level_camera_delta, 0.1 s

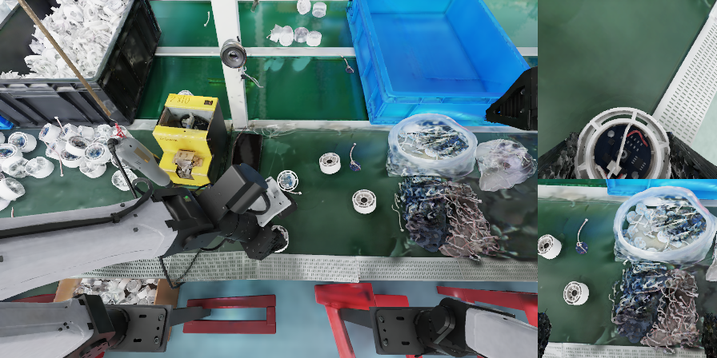R 348 246 223, -2 88 48, 100 1 1, 94. L 10 513 123, 60 80 1, 49 -35 -79, 51. Camera 565, -1 89 45, 100 1 0

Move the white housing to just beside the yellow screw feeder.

R500500500 L462420497512497506494
